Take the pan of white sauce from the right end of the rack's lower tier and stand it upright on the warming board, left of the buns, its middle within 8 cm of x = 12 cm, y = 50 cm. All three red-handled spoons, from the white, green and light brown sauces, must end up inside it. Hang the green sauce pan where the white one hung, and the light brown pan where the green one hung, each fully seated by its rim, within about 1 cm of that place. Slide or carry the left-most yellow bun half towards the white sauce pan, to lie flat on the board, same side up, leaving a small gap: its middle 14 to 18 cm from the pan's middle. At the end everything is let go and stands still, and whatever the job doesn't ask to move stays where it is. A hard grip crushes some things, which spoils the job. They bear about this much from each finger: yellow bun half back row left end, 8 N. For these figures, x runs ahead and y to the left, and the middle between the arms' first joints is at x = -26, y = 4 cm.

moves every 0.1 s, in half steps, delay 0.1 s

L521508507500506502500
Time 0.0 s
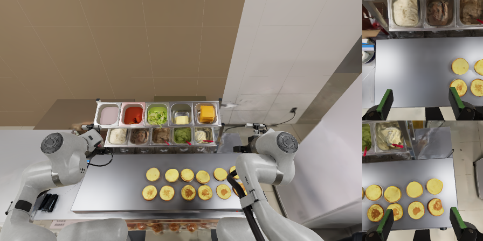C546 R582685370498587549600502499090e567645220 L400686368499588547600500503091e419642220

L543514514499514506500
L562522522499518508494
L563524524499520508494
L563524524499520508490
L566522523499520508494
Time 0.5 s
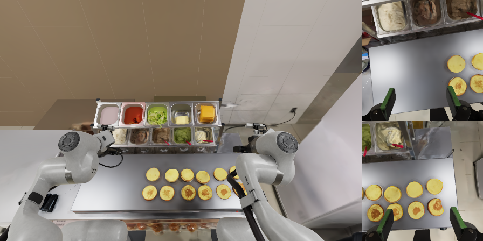C546 R582685370498587549600502499090e567645220 L414691372500589546599507486083e416639223

L564522522499520508500
L564522522499520506495
L563524524499520506494
L564522522499520508500
L565522525499520508494
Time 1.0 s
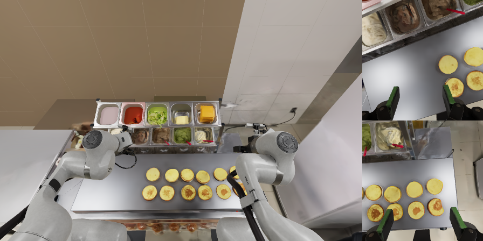C546 R582685370498587549600502499090e567645220 L430697378502589545594514468073e412633231

L563520524499520508495
L563522524499520508500
L564522522499520508495
L564522522499520508494
L563522524499520508500
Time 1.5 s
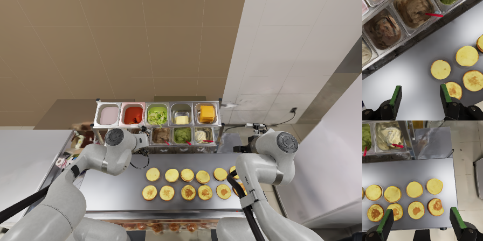C546 R582685370498587549600502499090e567645220 L447703383504590543584520450062e412625243

L563522524499520510494
L563522524499520510495
L563522524501518508500
L563522524501520508495
L564524522499520508494
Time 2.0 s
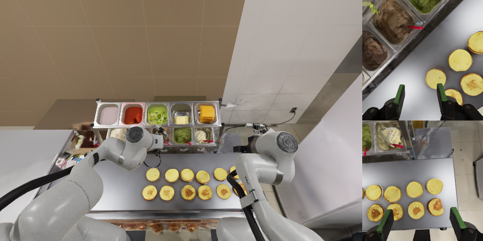C546 R582685370498587549600502499090e567645220 L465710389505591542570527434053e416619259

L564522522497520508500
L563520526499520508495
L563522524499520508495
L564522522499520508500
L563522524499520510494
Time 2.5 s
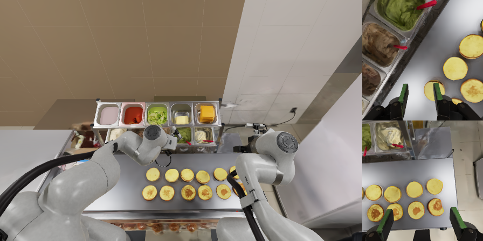C546 R582685370498587549600502499090e567645220 L480715394506592540556530423046e420617273

L565522525501520510494
L565522525499518508500
L561522524499518508495
L561522526499520508495
L563524524499520510500
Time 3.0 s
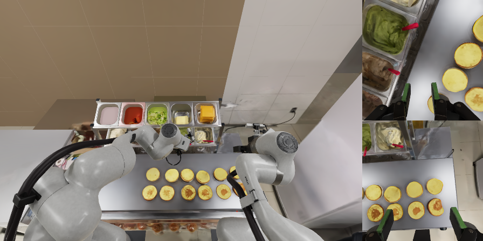C546 R582685370498587549600502499090e567645220 L497721400506592538538533414035e426618289

L563524526499518508494
L561524528499518508494
L559526528499516508500
L558528532499516508500
L558528536499514506500
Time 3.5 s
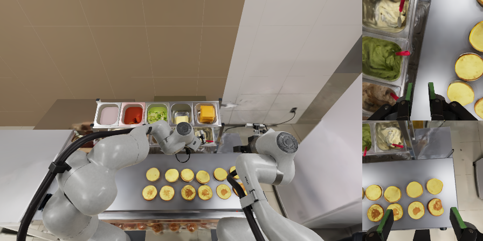C546 R582685370498587549600502499090e567645220 L513728406506593536521535408028e432623306

L556530536497514506500
L551532539497512506500
L551530541497510506500
L549532543499510504500
L547534542499510504500
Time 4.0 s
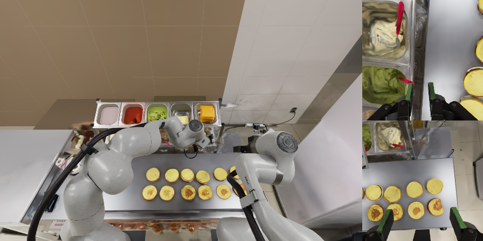C546 R582685370498587549600502499090e567645220 L526736416506594534509533406028e439632321

L543534542499508504500
L537530541498506502500
L526520530
L519516523500502502500
L518512518
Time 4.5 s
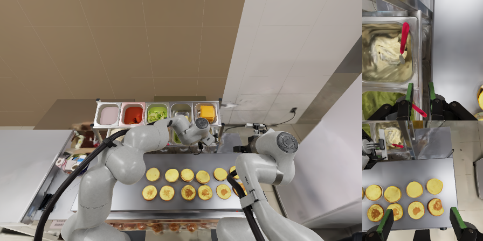C546 R582685370498587549600502499090e567645220 L534743424506594532504532405028e445642331

L520514519500502502500
L514514518
L508510515500502502500
L511506511
L511506509500502502500
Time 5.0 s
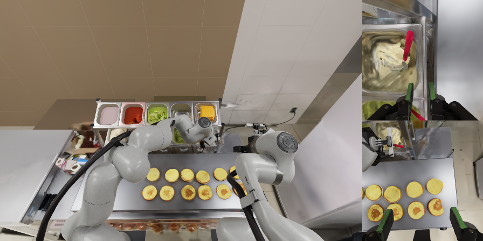C546 R582685370498587549600502499090e567645220 L538746428506595532502532405028e448647334

L509508511
L509508511
L507506507
L504502503
hold
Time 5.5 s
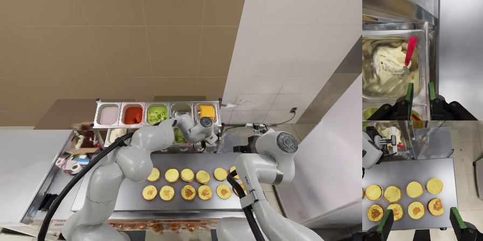C546 R582685370498587549600502499090e567645220 L540748429506595532501532405028e450650336

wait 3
L499514504
L501526508
L502536512498502498500
L504534515
L502524512
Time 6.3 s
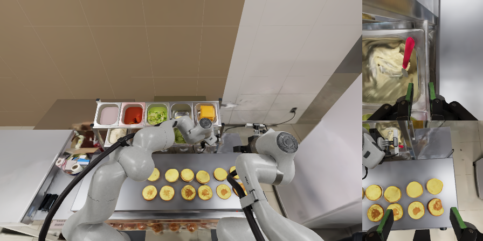C546 R582685370498587549600502499090e567645220 L539754431506595531500531405028e451652338

L503518508
L503510504
L502504502
L502500500502500500472
L502502498502500500472
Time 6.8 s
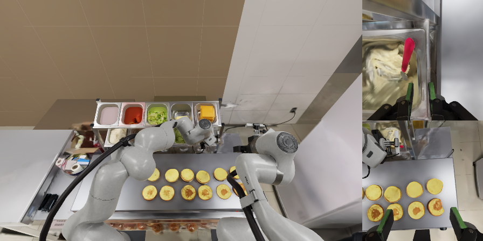C546 R582685370498587549600502499090e567645220 L540756432506595531500531405025e451654339

L503504496500500500475
L499502496500500500485
L499486494504500501486
L498472488506500499486
L500458488508498499486
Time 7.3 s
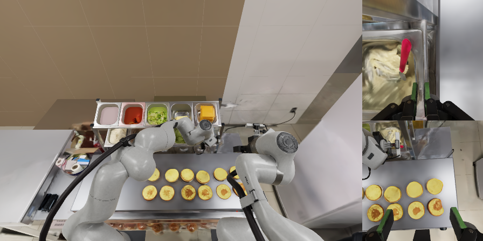C546 R582685370498587549600502499090e567645220 L540754430506594533500533406014e451652338

L500456488508500499490
L499476496
L500492498
hold
L503498504
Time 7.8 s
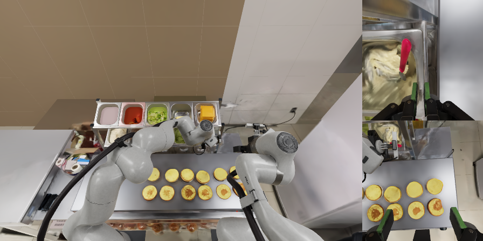C546 R582685370498587549600502499090e567645220 L539749429505593536500536407014e450648334

L504496503
hold
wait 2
L501476492506500501490
L500452484512498500490
L498432471512498500490
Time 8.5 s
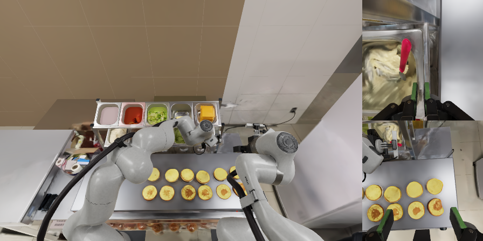C546 R582685370498587549600502499090e567645220 L540744428506591540501540408014e449646332

L496430465506500501490
L495450459488500500490
L497464449470500500490
L498478437468502500490
L499484433474500501490
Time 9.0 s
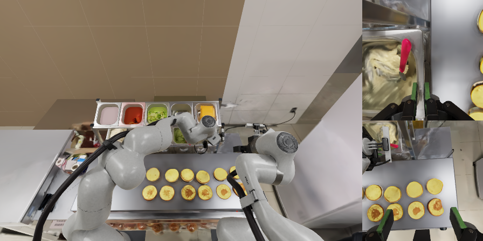C546 R582685370498587549600502499090e567645220 L540731417506596529501529404014e446637325

L500492421480500501490
L498492421480502499490
L493484429484500498490
L489482428486500500490
L491480426488502500490
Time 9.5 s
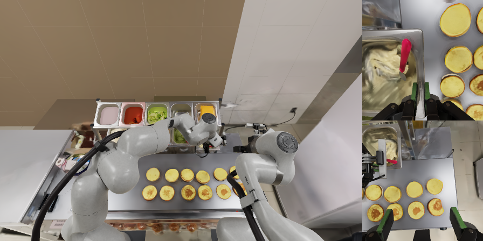C546 R582685370498587549600502499090e567645220 L540728398506599514501514401014e442632319

L485478429490500501490
L474478436494500499490
L457480446
L445484455496500499490
L433490469
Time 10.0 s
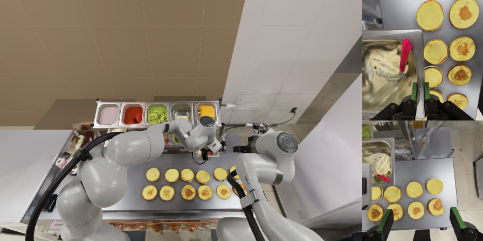C546 R582685370498587549600502499090e567645220 L532723383505599510501510400014e437624308

L430492477
L432494477
L430498479
L432500483
L429502485
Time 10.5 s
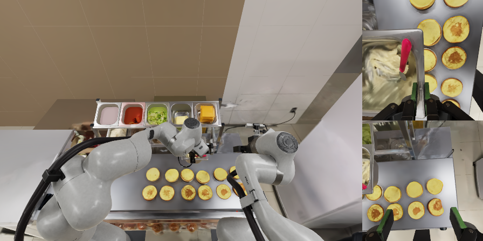C546 R582685370498587549600502499090e567645220 L512722378505599509501509400014e430619292

L431506485
L431508485
L431512487
L431510489
L431510489
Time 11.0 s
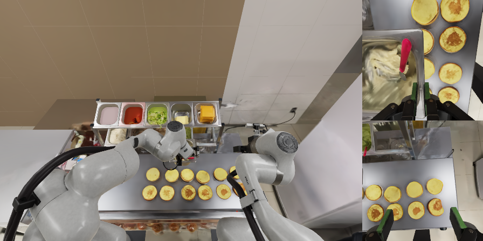C546 R582685370498587549600502499090e567645220 L496724376505599509501509400014e425617281

L433510489
L433512489
L431512489
L431510489
L431510489
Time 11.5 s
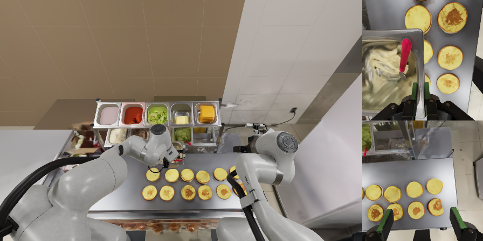C546 R582685370498587549600502499090e567645220 L477727374505600509501509400014e421617272

L433510489
L433512491
L433510491
L433510489
L433510489
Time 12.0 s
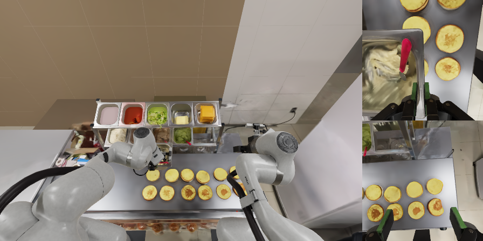C546 R582685370498587549600502499090e567645220 L460730372505600508501508400014e418618264

L431512489
L431512491
L431510491
L431510491
L431510491
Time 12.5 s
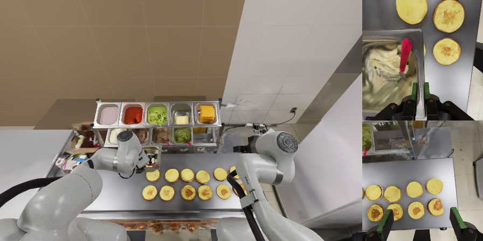C546 R582685370498587549600502499090e567645220 L440733369506599508501508400014e415619258

L431512491
L433510491
L431510491
L431510491
L431512491
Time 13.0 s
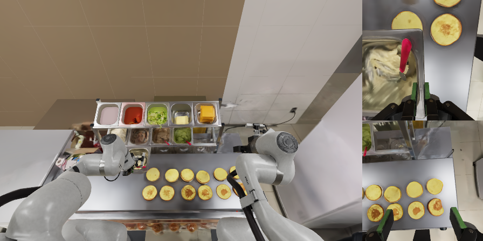C546 R582685370498587549600502499090e567645220 L421736367506599508501508400014e414620255

L433512491
L433510491
L431510491
L431512491
L431514491
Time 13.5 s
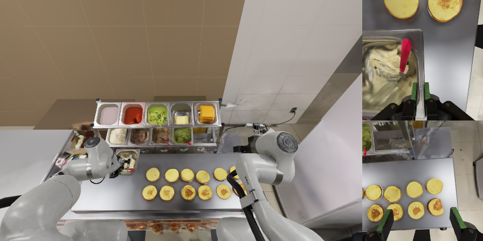C546 R582685370498587549600502499090e567645220 L403739365506599509501509400014e414620255

L435520491
L436524494
L442536494
L450544496
L472532498
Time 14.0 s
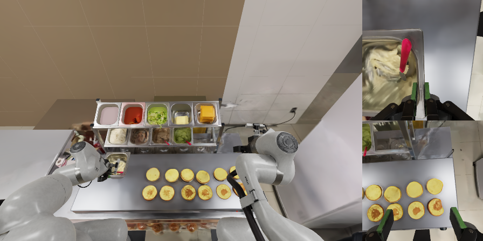C546 R582685370498587549600502499090e567645220 L389746363506599508501508400014e412619261

L480528497
L482528498
L478536495
L484530498
L490518501
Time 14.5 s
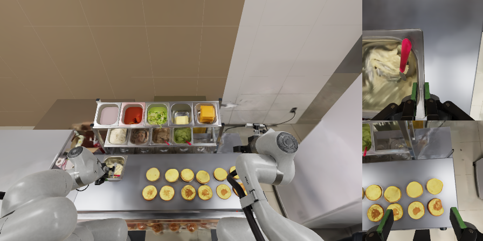C546 R582685370498587549600502499090e567645220 L384754362505600508501508400014e410617269

L492514501
L494514499
L498514502
L500514502
L500516500
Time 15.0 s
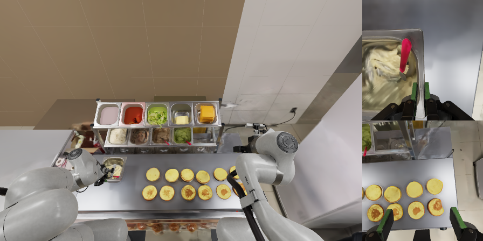C546 R582685370498587549600502499090e567645220 L382757362505600508501508400014e409617273

L500512500
L502506500
hold
L502500500500500498516
L502498500500500498516
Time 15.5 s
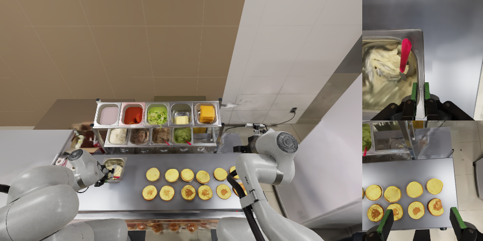C546 R582685370498587549600502499090e567645220 L382758362505599508501508400014e409617275

L502498500500500498516
L504500497500500498507
L505502495
L503502494
L503502496
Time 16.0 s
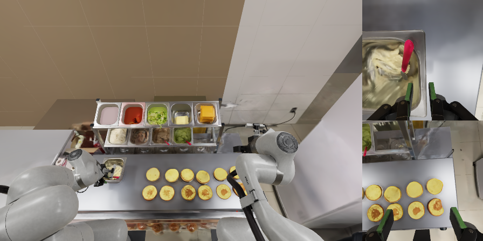C546 R582685370498587549600502499090e567645220 L382758363506599509501509400030e409617275

hold
hold
hold
L504474501
L510450503
L529434510499506504505
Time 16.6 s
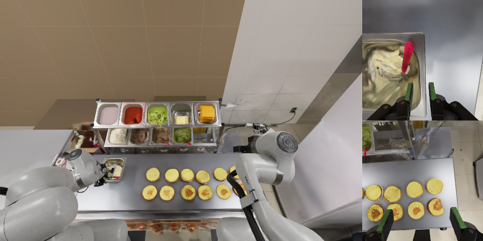C546 R582685370498587549600502499090e567645220 L384753363507599510501510400030e409617271

L544442516499510506505
L561468524501512506500
L563484526501514506500
L561496524501514506500
L561494526501514506500
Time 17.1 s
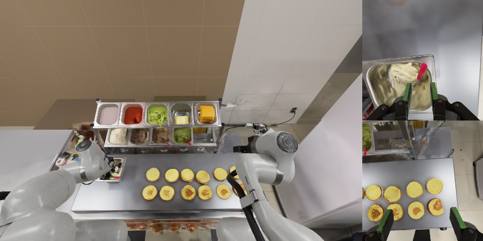C546 R582685370498587549600502499090e567645220 L400744369503599510486511402035e412618263

L561494528501514506500
L563496528503514506500
L565496529503514506500
L563496528503516506500
L561496530501514506500
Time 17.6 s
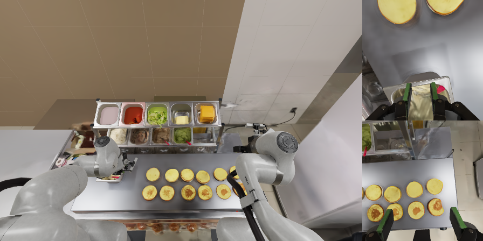C546 R582685370498587549600502499090e567645220 L415743375500599512473512405035e413617266

L563496530501514508500
L565496529501516508500
L563496528503514506500
L561496528503514506500
L563496530503514506500
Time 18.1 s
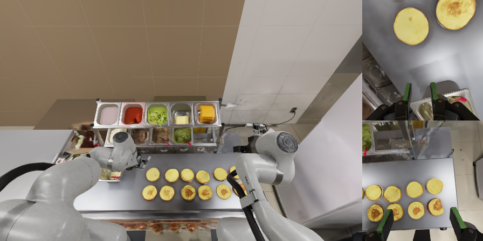C546 R582685370498587549600502499090e567645220 L434741382496599515457512410035e415617274

L565496531501514506500
L563498528501514506500
L563496528501514508500
L565496527503514506500
L565496529501514506500
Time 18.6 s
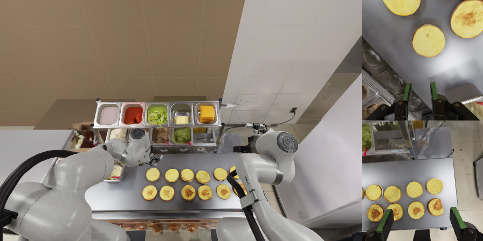C546 R582685370498587549600502499090e567645220 L450739388494598517446511417035e419616282

L563498528501516506500
L565496531503516508500
L565496529503514506500
L563496528501514506500
L563496528501514506500
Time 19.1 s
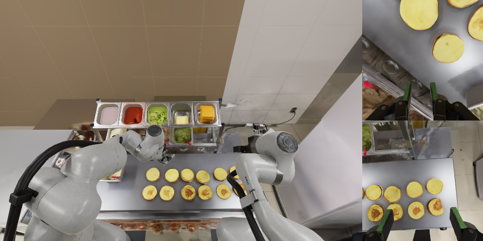C546 R582685370498587549600502499090e567645220 L466738395492598520434510426035e423617291

L565496531503514508500
L567496529503514506500
L565496529501514506500
L565496531501516506505
L565498531503516508505
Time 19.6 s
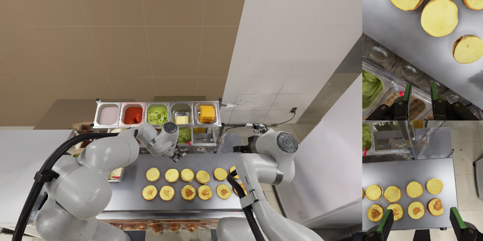C546 R582685370498587549600502499090e567645220 L483736402490597524423507436036e428620301

L567498529503514506500
L564500533501514506500
L562502536501514506500
L562506538501514506500
L562510538503514506500
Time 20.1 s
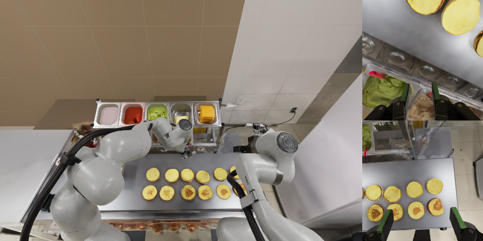C546 R582685370498587549600502499090e567645220 L500736410488596527415504448040e434625311

L557510540503514506500
L550510537501512504500
L537508525501508504500
L527506522501506504500
L524508519502506502500
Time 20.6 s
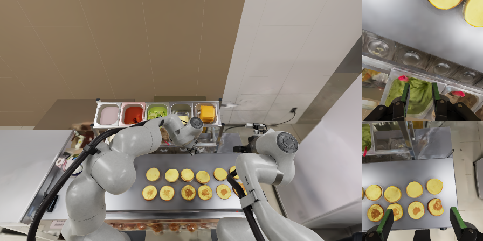C546 R582685370498587549600502499090e567645220 L510737417487594530410501457040e440631320

L523510521500506502500
L516510518
L516506514502502502500
L515506510502504502500
L513508512
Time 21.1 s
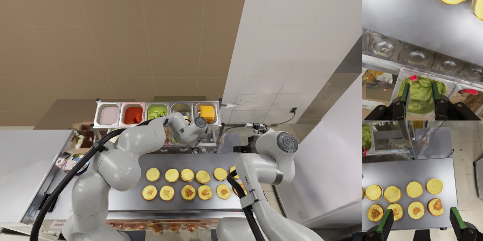C546 R582685370498587549600502499090e567645220 L515739420487594531408500461040e443634323

L510506513
L512506514502502500500
L509504507
L506506503
L501504504
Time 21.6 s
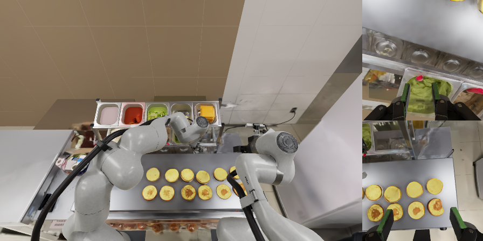C546 R582685370498587549600502499090e567645220 L517739422487594531408500462040e444636325

L501504504
L502504502
L502504502
L502502502
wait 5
L499520508
L496538518500502502500
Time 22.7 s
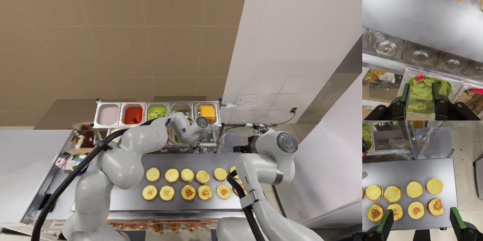C546 R582685370498587549600502499090e567645220 L517740423487594532408500462040e445637326

L495552522
L497546522
L499520510500500498460
L499504504500500498460
L498498500500500500464
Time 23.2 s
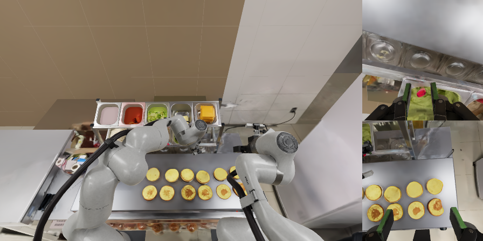C546 R582685370498587549600502499090e567645220 L516749427487594532407500462021e446641330

L498502498500500500474
L498504500500500500484
L498504500500500500487
L503492490500500500487
L507478479500500500487
L515452460
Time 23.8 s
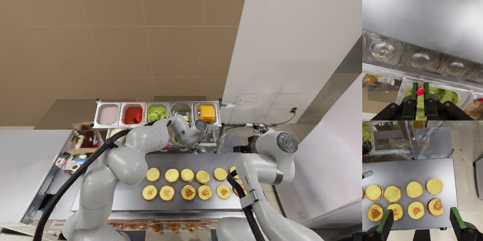C546 R582685370498587549600502499090e567645220 L517748426487594532407500462014e446639328

L519436448
L515428449
L512432453
L509450463
L506462472
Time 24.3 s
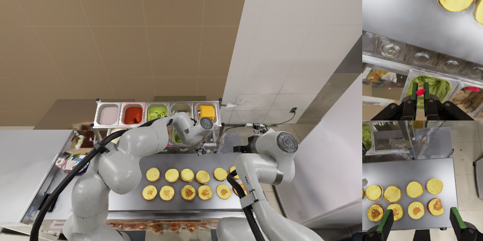C546 R582685370498587549600502499090e567645220 L522731414487594533407500462014e444633320

L500486488
L497496496
L499502496
hold
hold
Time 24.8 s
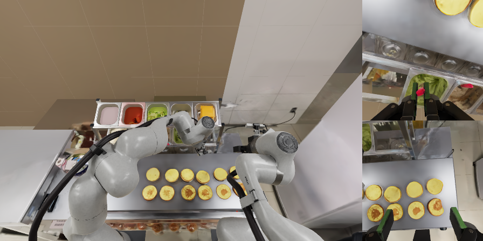C546 R582685370498587549600502499090e567645220 L522729413487594532407500462014e443631318

hold
hold
L474496481498494500490
L450494463498488500490
L446492463498488500490
L452494464500488498490
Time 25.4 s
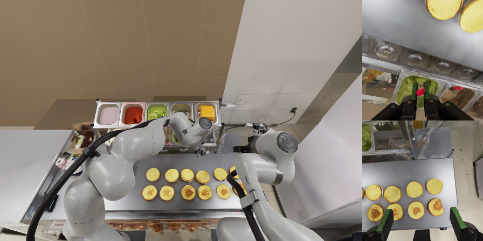C546 R582685370498587549600502499090e567645220 L514728407485594530410499456014e439627313

L453500462498486498490
L443498456498486498490
L441492460498486498490
L438496464498484498490
L440498466498484498490
